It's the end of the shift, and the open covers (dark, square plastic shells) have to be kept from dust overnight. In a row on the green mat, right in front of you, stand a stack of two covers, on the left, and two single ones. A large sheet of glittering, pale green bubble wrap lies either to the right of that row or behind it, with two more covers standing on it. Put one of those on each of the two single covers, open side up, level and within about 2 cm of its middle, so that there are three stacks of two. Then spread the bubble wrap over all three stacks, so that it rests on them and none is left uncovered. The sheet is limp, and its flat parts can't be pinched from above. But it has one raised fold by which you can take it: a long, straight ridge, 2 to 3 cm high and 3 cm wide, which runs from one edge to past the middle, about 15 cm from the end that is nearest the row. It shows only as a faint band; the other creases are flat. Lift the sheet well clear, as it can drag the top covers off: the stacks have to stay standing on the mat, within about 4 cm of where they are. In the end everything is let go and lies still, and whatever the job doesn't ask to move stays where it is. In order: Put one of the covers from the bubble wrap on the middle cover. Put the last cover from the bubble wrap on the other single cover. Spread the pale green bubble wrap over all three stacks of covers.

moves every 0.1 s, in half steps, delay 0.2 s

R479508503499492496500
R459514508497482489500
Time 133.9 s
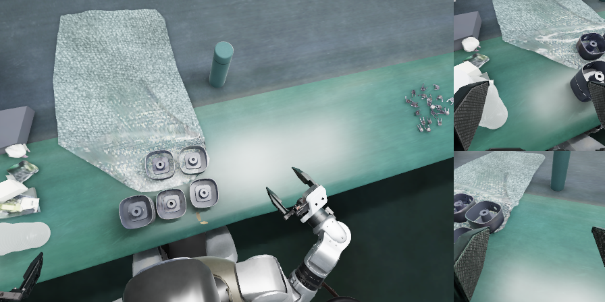C574 R557667274443527578581504558083e561671204 L423648236511557581599494491083e432646172

R422526514495466480490
R399534518492456473490
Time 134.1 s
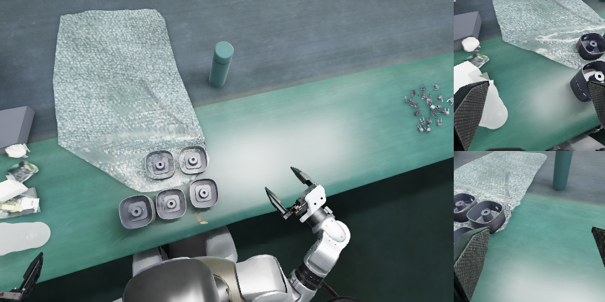C574 R554668274440528575578504562083e561671204 L423648236511557581599494491083e432646172

R379542522491448469487
R371546522488444466492
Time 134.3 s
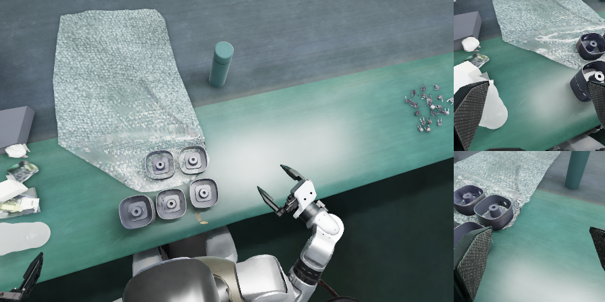C574 R546671276433534566570500571074e563671207 L423648236511557581599494491083e432646172

R370550520486444466489
R370554518486444466492
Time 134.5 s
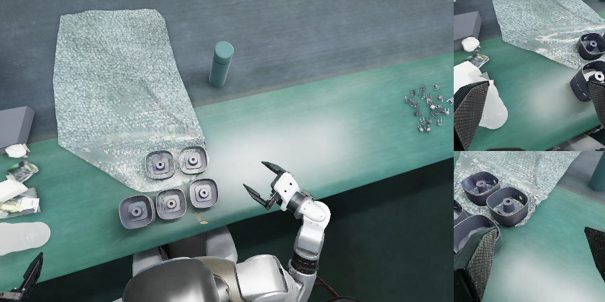C574 R535674278427543553557495582067e566670213 L423648236511557581599494491083e432646172

R373558516486446466489
R374560517484446465492
